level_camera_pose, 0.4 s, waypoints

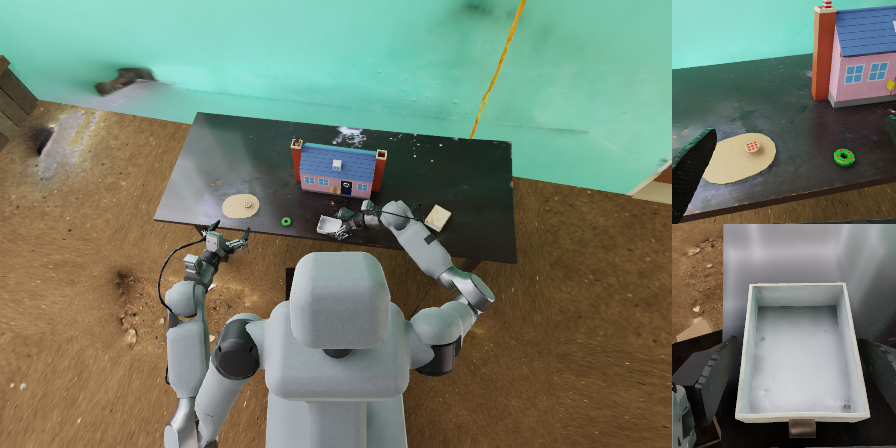R -19 1259 656, -74 64 19, 25 0 97, 79. L -324 1053 557, 27 29 92, 96 -2 -27, 100. Camera 1274, 0 88 47, 100 -1 0
R495815414426564519525500597079 L419763389527529592596498473100

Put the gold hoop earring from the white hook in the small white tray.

R503807415429559537543496590080
